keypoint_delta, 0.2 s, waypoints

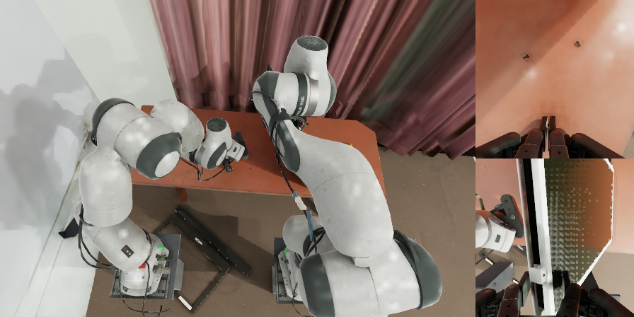R 146 778 513, -7 100 -2, 100 7 -3, 42. L -30 1149 567, 9 100 3, 31 0 -95, 6. Camera 1171, 1 88 47, 100 -2 0

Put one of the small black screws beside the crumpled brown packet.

R499494510536503502459498505 L462458507497500504501501493
